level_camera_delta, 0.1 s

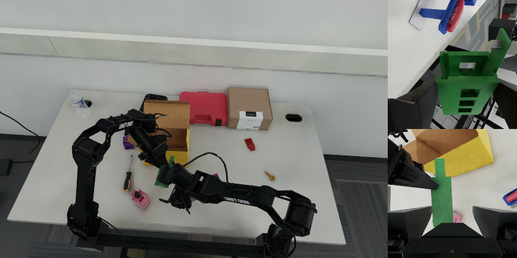R -51 865 341, -42 76 49, 82 55 -15, 62. L -106 893 402, 58 59 -56, 53 -80 -28, 52. Camera 1136, 2 84 55, 100 -2 0

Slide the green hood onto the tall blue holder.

R496498500502499500501 L503499500499501499459
